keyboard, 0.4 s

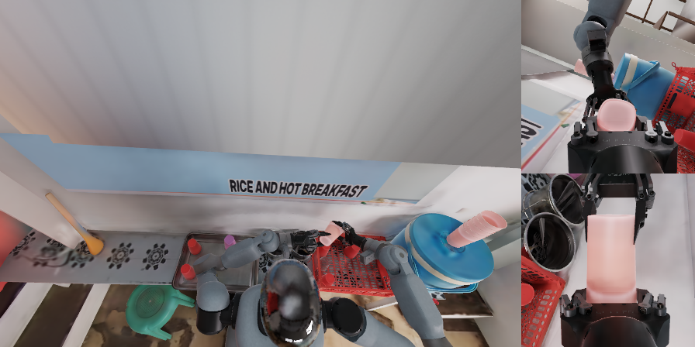R 412 964 455, -49 53 70, -19 -84 50, 76. L 360 935 383, 100 -3 4, 4 92 -38, 59. Camera 1312, 2 76 65, 100 -3 0

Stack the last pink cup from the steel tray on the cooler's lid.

R> f1 s1 x41 L> a1 r1 s1 z22
